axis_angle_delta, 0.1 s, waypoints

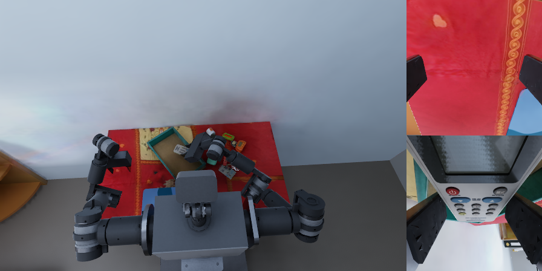R 461 64 101, 28 58 -77, -90 44 1, 52. L 372 416 91, -2 0 -100, 3 -100 0, 86. Camera -168 -16 1268, 53 -2 -85, -6 -100 -2

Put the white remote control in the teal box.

right position: -1.8 5.3 -0.5; rotation: 0.17 -0.98 -0.09 0.4; gripper: 1.1
left position: 0.0 0.0 0.0
